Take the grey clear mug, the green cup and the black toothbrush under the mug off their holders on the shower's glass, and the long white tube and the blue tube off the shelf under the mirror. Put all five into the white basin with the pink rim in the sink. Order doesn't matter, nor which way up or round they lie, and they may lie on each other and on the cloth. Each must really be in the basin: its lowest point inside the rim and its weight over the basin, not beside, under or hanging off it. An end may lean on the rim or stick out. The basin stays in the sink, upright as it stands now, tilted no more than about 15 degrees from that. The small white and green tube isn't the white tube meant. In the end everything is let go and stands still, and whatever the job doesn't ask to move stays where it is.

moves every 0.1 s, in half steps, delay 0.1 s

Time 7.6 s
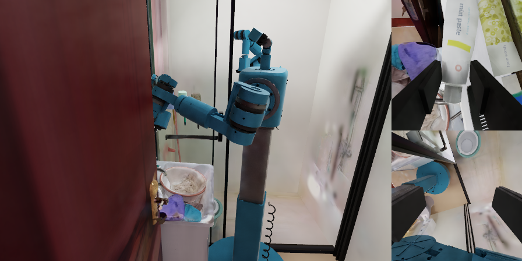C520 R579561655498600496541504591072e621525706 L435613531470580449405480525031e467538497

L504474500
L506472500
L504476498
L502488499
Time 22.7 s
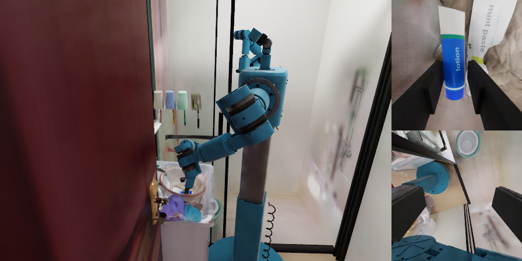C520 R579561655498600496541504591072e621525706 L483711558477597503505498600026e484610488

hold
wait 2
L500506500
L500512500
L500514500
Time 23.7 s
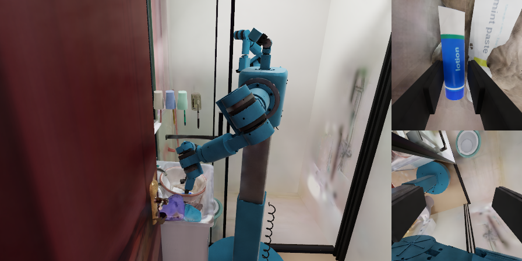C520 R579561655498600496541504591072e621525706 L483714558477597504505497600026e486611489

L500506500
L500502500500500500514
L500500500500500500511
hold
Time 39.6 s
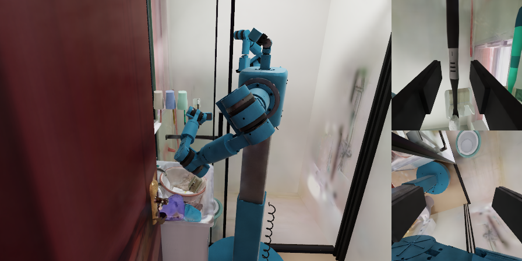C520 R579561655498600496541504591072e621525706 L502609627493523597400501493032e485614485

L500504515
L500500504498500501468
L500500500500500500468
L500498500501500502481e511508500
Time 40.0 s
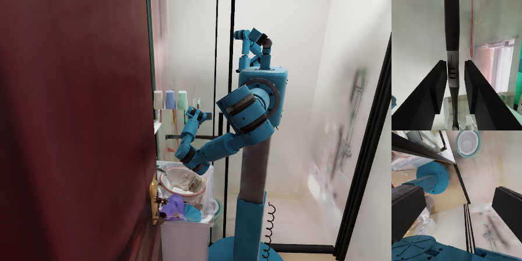C520 R579561655498600496541504591072e621525706 L502610630493523597400501493016e486612487

L500500500500500500489
L503500501500500500489
L500500500500500500489
L499498487
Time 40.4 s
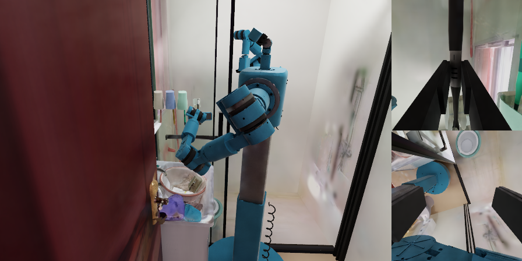C520 R579561655498600496541504591072e621525706 L502610630493523597400500493012e487613487

L497498477
L499500477
L500500478
L499498481
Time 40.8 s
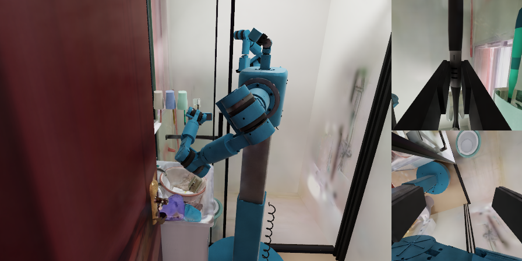C520 R579561655498600496541504591072e621525706 L502610626493523597400500493012e486615484

L498498484
L498500486
L498500486
L499498487
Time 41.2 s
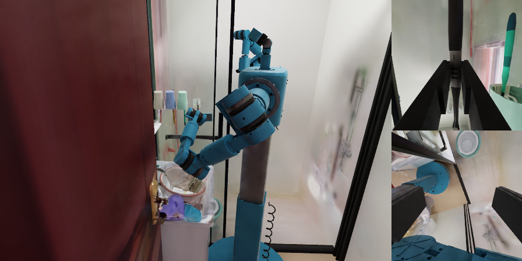C520 R579561655498600496541504591072e621525706 L502610622493523597400500493012e485616481

L500498489e510514494
L498494486e509514490
L498488479
L499486477
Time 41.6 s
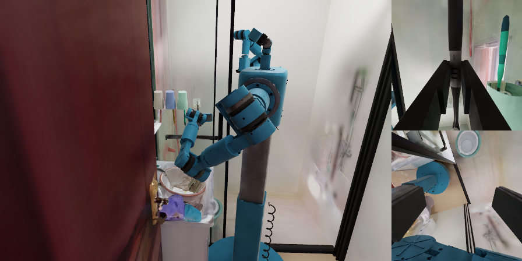C520 R579561655498600496541504591072e621525706 L502609619493523597400500493012e486618479

L499488481
L499496492
hold
hold
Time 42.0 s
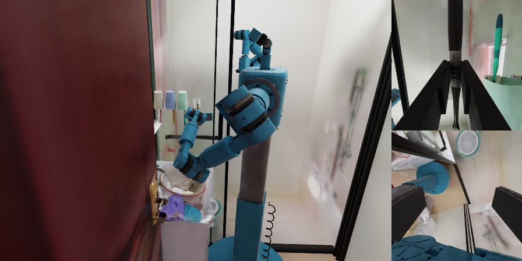C520 R579561655498600496541504591072e621525706 L501607616493523597400500493012e484617478

hold
L505504502498500501490e500498504
L528514504493504503490e490482513
L549532504483510507490e475462523
L561552501477514512490e465444532
L559574491470514517490e460428538
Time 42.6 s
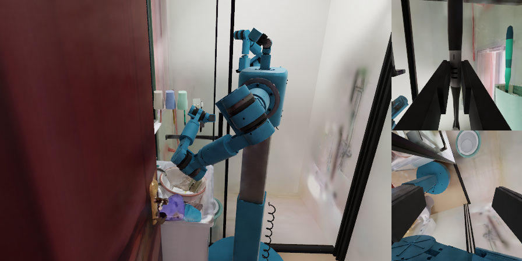C520 R579561655498600496541504591072e621525706 L509613616497532595400497498012e481612481

L544596475462510522490e460414545
L517614458457506526490e465406547
L478618442457500533490e466398544
L438614428456492535490e476398540
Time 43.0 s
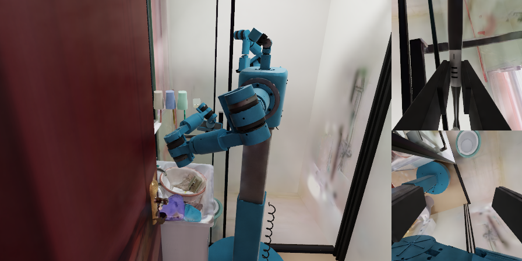C520 R579561655498600496541504591072e621525706 L516635609495558581402481507012e473594490

L402598419458486539490e481400538
L381574415464482539490e490408532
L371550417470480538490e494414526
L380526430477482533490e498432520
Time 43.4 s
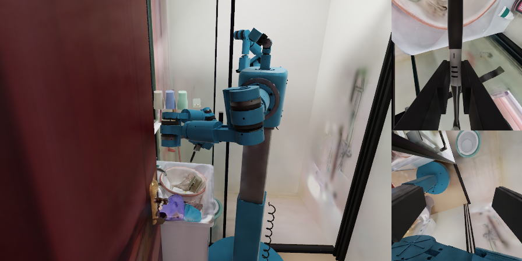C520 R579561655498600496541504591072e621525706 L494656591468575558410457505012e469575497

L402510445483486527490e499448513
L443500467491492515490e499470507
L478498488498498505490e498488501
hold
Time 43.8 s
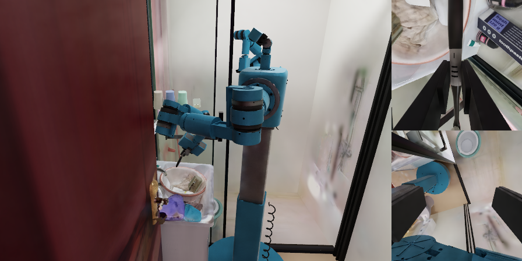C520 R579561655498600496541504591072e621525706 L477658581451574546417444503012e469565500

hold
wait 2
L499506498498496496490e503504501
L492524492498484490490e505512502
L485546485499468481490e507526501
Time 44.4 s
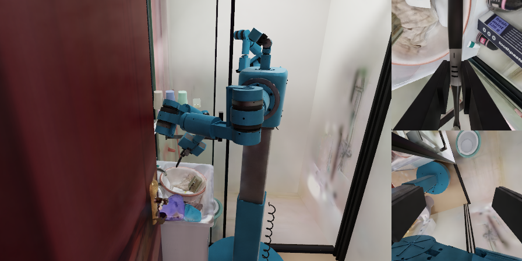C520 R579561655498600496541504591072e621525706 L476660580451576543416446498012e470566500

L483564475499454472490e508538499
L486578467499442466490e510548498
L492586464500434463490e514554498
L501590465501426461490e518558497
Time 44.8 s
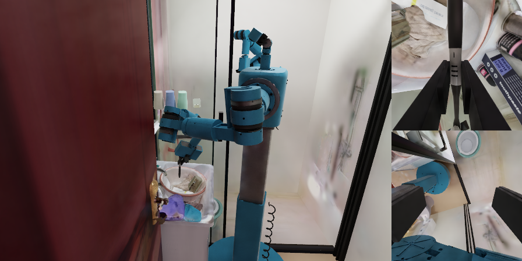C520 R579561655498600496541504591072e621525706 L473676573457588523414468461012e472575500

L510592466502422458490e520560496
L517588469503420460490e521560493
L517578473502420462490e523558493
L514568481504426468490e523552493
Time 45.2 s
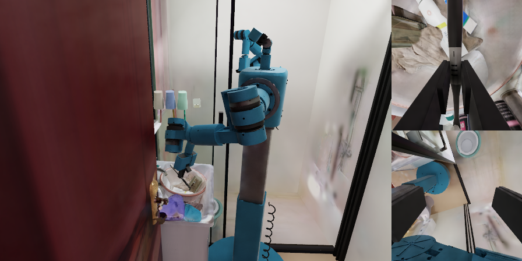C520 R579561655498600496541504591072e621525706 L475693567475597505441489420012e475585499

L514558486504434472490e520544492
L513548490503444477490e519538494
L508534494502460484490e516526496
L503520497501478491490e510516498
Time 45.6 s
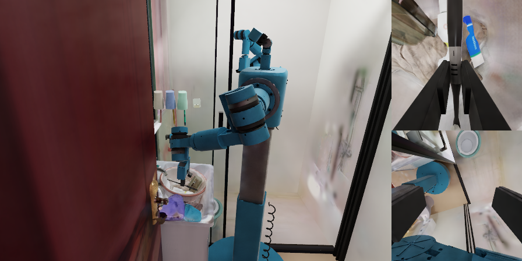C520 R579561655498600496541504591072e621525706 L478704565494600501482500402012e479594498

L502508499501492497490e504506498
hold
hold
hold
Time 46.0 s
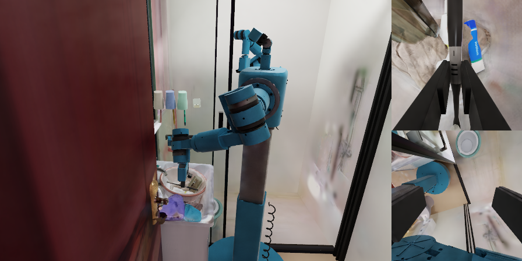C520 R579561655498600496541504591072e621525706 L478706565497600502490501401012e481596497

hold
L500506500
L499512498
L500514500
L500512500
L502510499
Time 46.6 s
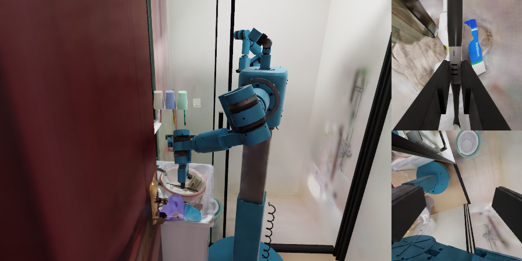C520 R579561655498600496541504591072e621525706 L478708565497600502490501401012e482598497

L502510499
L500510500
L500506500
L500502500500500500519
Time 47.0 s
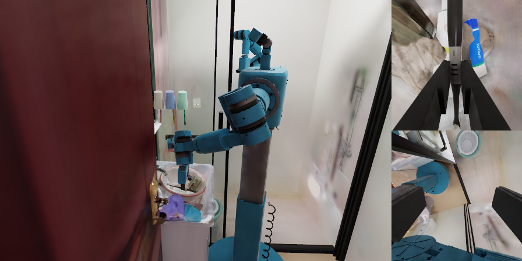C520 R579561655498600496541504591072e621525706 L478710565497600502490501401012e483599498

L500500500500500500519
L501500502500500500512
hold
hold
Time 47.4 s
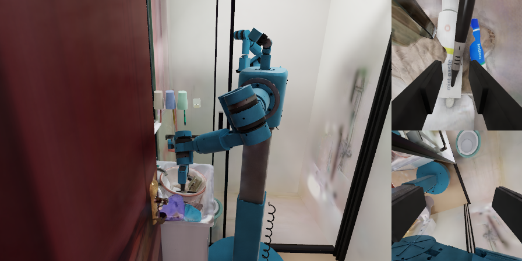C520 R579561655498600496541504591072e621525706 L478710565497600502490501401030e483599498

hold
L500488500
L500476500
L498478501
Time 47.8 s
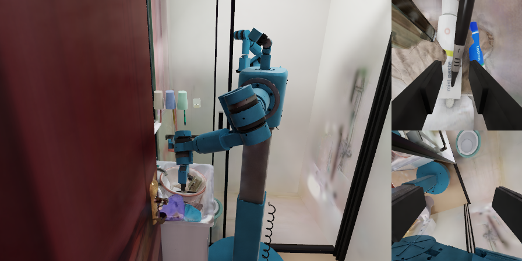C520 R579561655498600496541504591072e621525706 L479709565497600501490501401030e483598498

L498490501
hold
hold
hold
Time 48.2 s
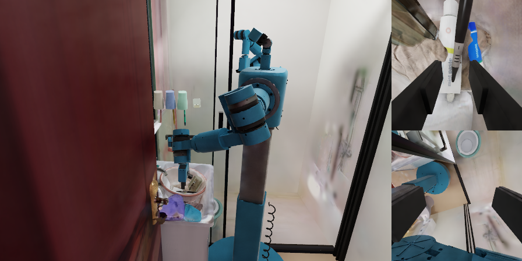C520 R579561655498600496541504591072e621525706 L479707565497600501490501401030e480595497

L495490509501502502500e499494503
L476458531508508503500e485472506
L456416561516518507500e467444505
L442372585520528511500e458416509
L435332600525534513500e454390508
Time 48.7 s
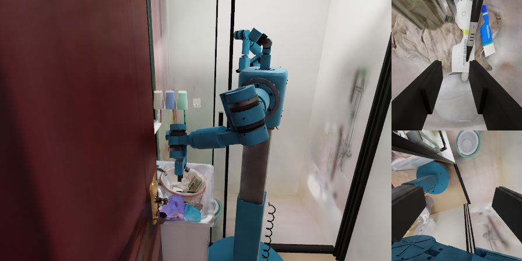C520 R579561655498600496541504591072e621525706 L471690577493599512476510403030e475584498

L438298608527540519500e454370504
L448268606528546525500e461350501
L471250598529550529500e472336494
L493244583526552532500e486332486
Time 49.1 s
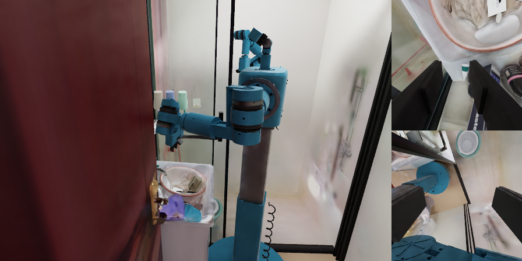C520 R579561655498600496541504591072e621525706 L462649597486593533447521418030e468559499

L518252564523552534500e503336481
L539268547521548535500e516342476
L553290530516546534500e528354473
L559322517512540534500e534376473
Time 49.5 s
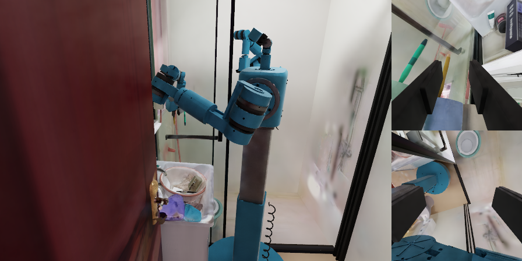C520 R579561655498600496541504591072e621525706 L468598609482582554415515449030e469526495

L557360507510532528500e535400475
L546400501507524521500e528426480
L528446499503514512500e516460487
L509480501502504504500e507484495
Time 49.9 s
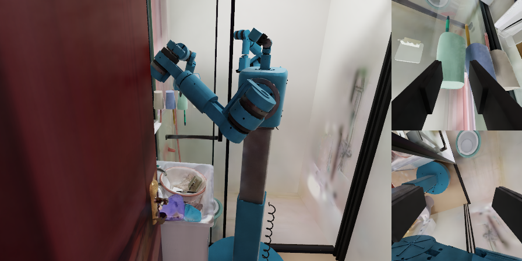C520 R579561655498600496541504591072e621525706 L479571611480574564405501470030e475506490

L501496502
hold
hold
hold
L498500512505504502539
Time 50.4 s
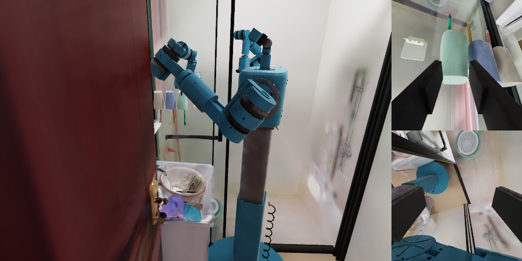C520 R579561655498600496541504591072e621525706 L480570611481574564404501471030e475505490

L497500523508508503539
L493502525508508503526
L494502526510508502511
L495502526509508501500
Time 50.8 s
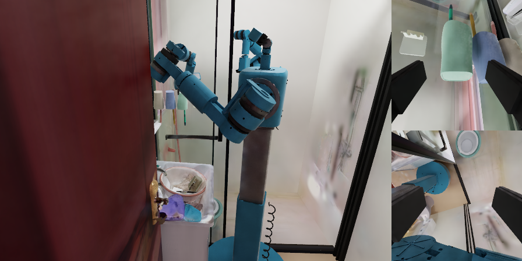C520 R579561655498600496541504591072e621525706 L480570616483570570403500476068e474508490

L498502520507506501500
L497508514
L496512512
L496516517
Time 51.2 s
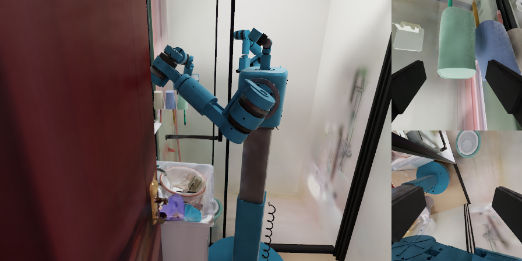C520 R579561655498600496541504591072e621525706 L478571620485566573402500479069e473511492

L496518521
L498520520
L497520519
L495520519
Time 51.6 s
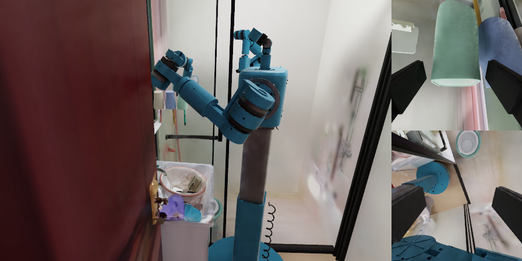C520 R579561655498600496541504591072e621525706 L477575624484566573402500479069e473516495

L496516517
L500508506499500498474
L501502502500500500474
L500500500500500500486
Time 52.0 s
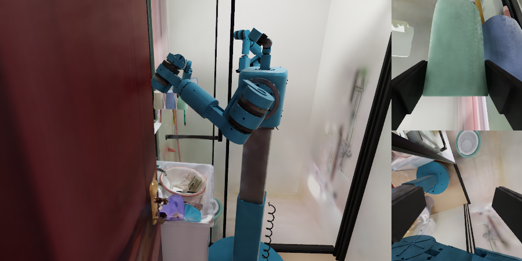C520 R579561655498600496541504591072e621525706 L477577626485567573402500479057e474518497

L500500500500500500487
L500500500500500500487
L500500500500500500487
L500488500
L501476497
L501472497
L500472500
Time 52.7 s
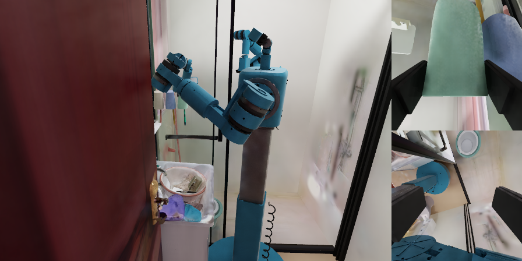C520 R579561655498600496541504591072e621525706 L477575626485567573402500479057e474517497

L500470500
L501472497
L499480498
L500480500
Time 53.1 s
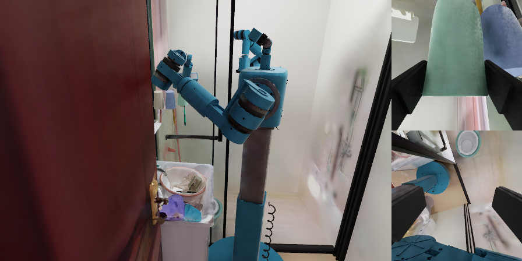C520 R579561655498600496541504591072e621525706 L477569626485567573402500479057e475515497

L502476499
L502472499
L499472498
L499472498
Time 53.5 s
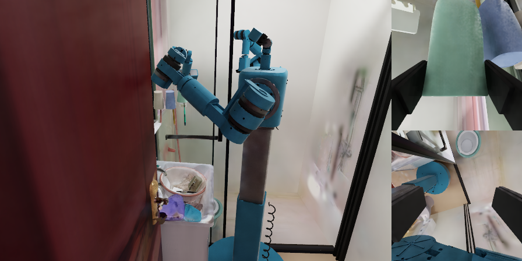C520 R579561655498600496541504591072e621525706 L477564625485567573402500479057e475513496

L499470498
L500482500
hold
hold
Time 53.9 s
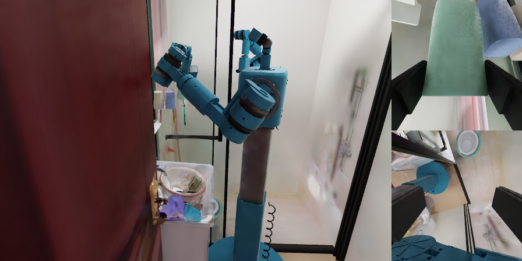C520 R579561655498600496541504591072e621525706 L477560625485567573402500479057e476511495

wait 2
L539490479497502488490e499484487
L629466429491506467490e496452458
L686450384482508457490e499430440
L652456396485508469490e501442450
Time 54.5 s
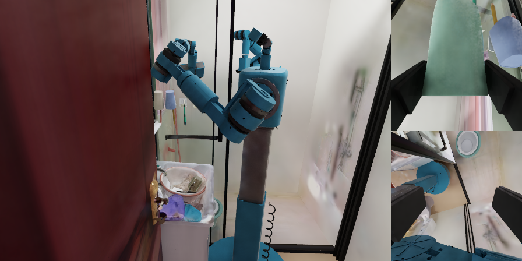C520 R579561655498600496541504591072e621525706 L495555615498572569403516481057e476506491

L559478454495504489490e501476476
L510496492
hold
hold
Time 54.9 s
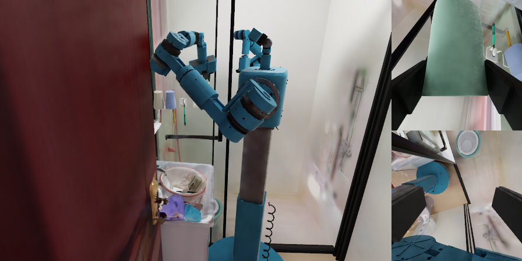C520 R579561655498600496541504591072e621525706 L509551605507575566404524483057e476500485

hold
L496506500e501502502
L481522501496496502490e495512504
L460546503494488502490e489526511
L446570505494484500490e482538514
L432594502491482499490e476550516
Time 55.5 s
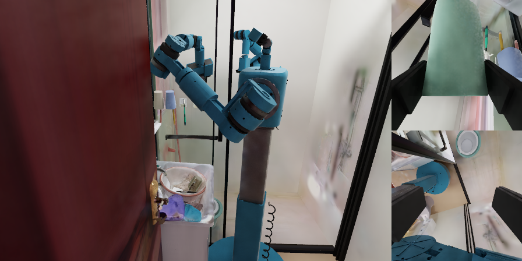C520 R579561655498600496541504591072e621525706 L503557605502577564405522477057e474504487

L424612499490478502490e475562519
L418632495488474503490e475574523
L418644491488474503490e475582523
L418654484487474505490e477592523
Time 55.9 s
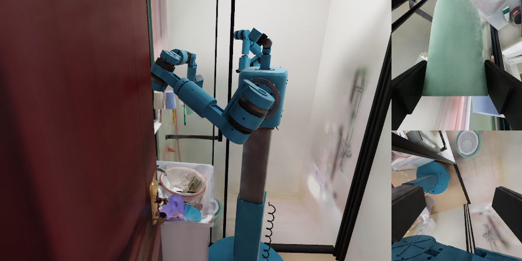C520 R579561655498600496541504591072e621525706 L485583605490581558411518459057e469517491

L424666477487474505490e481602523
L434670471490474506490e486606519
L441670466490474508490e492608516
L455670464490478508490e500612515
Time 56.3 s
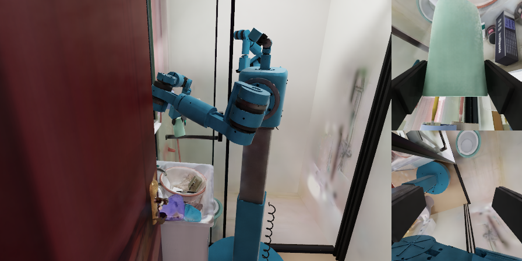C520 R579561655498600496541504591072e621525706 L468618600474584547421510440057e465539495

L467666462493480509490e505614513
L480656463498482510490e512610508
L495648463498486510490e518608506
L509636464499488509490e523604503
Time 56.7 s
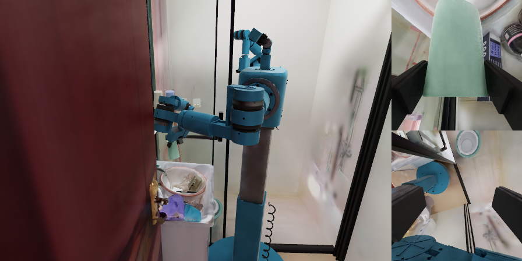C520 R579561655498600496541504591072e621525706 L461652592461583539431501428057e467562497

L519624468501490508490e529596501
L528610473503494507490e530588499
L534594477504496505490e529576497
L537580480506498504490e528566495
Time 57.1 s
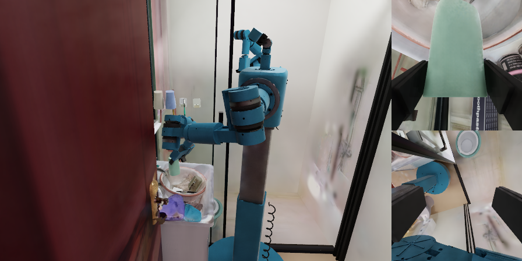C520 R579561655498600496541504591072e621525706 L464677586453580538436499423057e472582498

L533564486506498504490e526556496
L534552488503500501490e524546496
L525534492503500501490e516530498
L516520496e510518498
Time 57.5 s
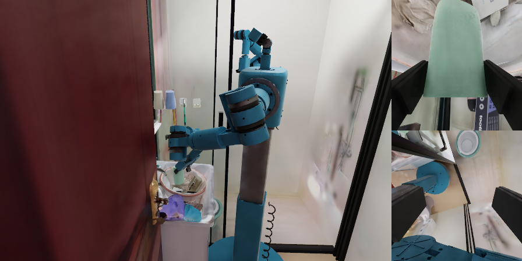C520 R579561655498600496541504591072e621525706 L471689584451577540437500422057e478593497

L506508500e504506498
hold
hold
hold
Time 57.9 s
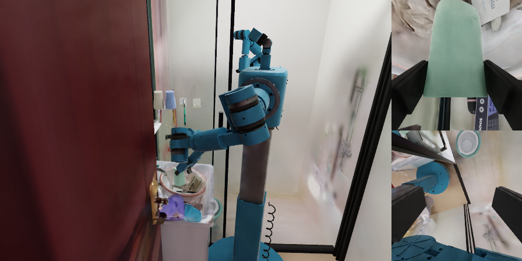C520 R579561655498600496541504591072e621525706 L472691583450577540437500422057e479595497

hold
L500510500
L500520500
L501522497
L502520499
L500510500
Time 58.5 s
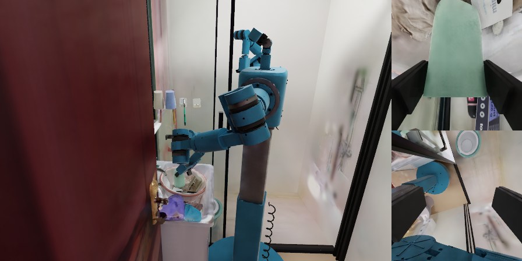C520 R579561655498600496541504591072e621525706 L472695583450577540437500422057e480597497

L500502500502500499516
L500500500502500499516
L500500500500500500508
hold
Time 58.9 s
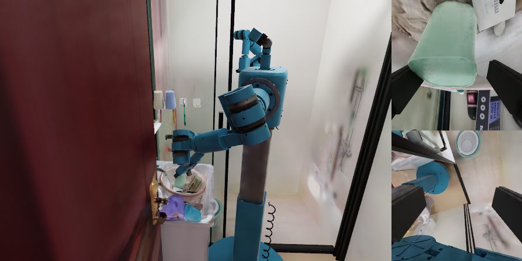C520 R579561655498600496541504591072e621525706 L471695584450577541437501422072e481597497

hold
hold
L500488500
L500476500
L500472500
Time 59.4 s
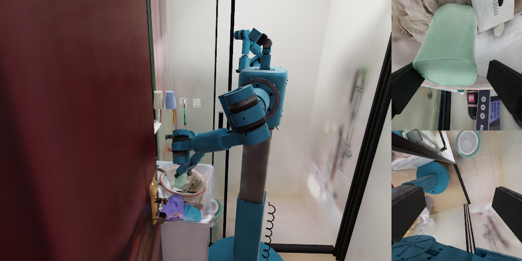C520 R579561655498600496541504591072e621525706 L472694583450577541437500422072e480597497

L500472500
L498472501
L498476501
L500488500
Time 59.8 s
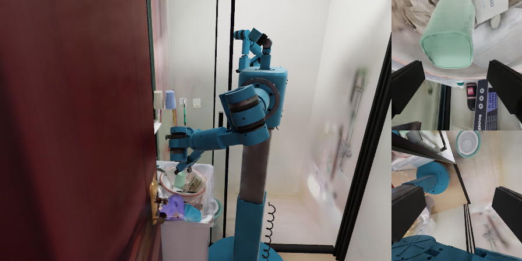C520 R579561655498600496541504591072e621525706 L472688583450577541437501422072e478593496

L498496501
hold
hold
L494490502e496492502
L481466506495500498500e484468504
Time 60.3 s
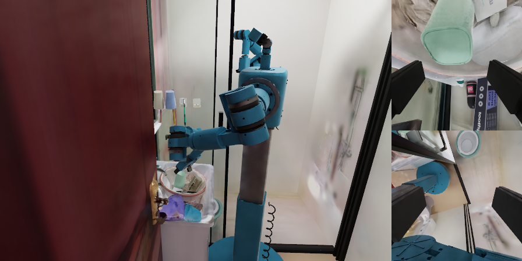C520 R579561655498600496541504591072e621525706 L472687583450577541437500422072e476591497

L466436512491502495500e472440505
L459408521493506494500e463418505
L461386527492508492500e462404503
L472374531494508492500e468398502
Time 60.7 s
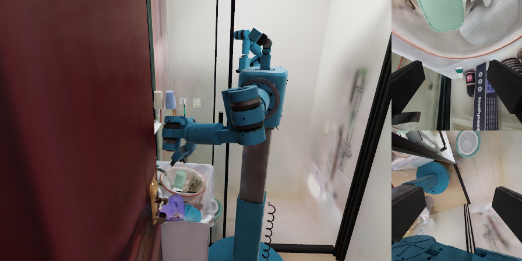C520 R579561655498600496541504591072e621525706 L466672586456581537434498425072e471579497

L485380532499508492500e477404501
L494402526500510496500e484424498
L498436516501506497500e490452498
L497474508e497480499
